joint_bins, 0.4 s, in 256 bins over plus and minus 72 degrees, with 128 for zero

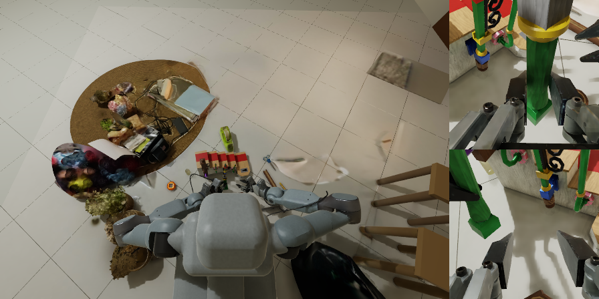R joints -14 25 -79 110 66 5 5, 331 -96 197, 41 64 -65, 70 -67 -23, 44. L joints 59 -40 31 -116 -54 15 -20, 326 0 212, 52 -58 -63, -56 -79 25, 20. Camera 27 25 1453, 41 -1 -91, 0 -100 2

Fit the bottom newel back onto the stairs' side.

136 116 131 122 120 128 77 113 101 125 131 134 133 149 177 0
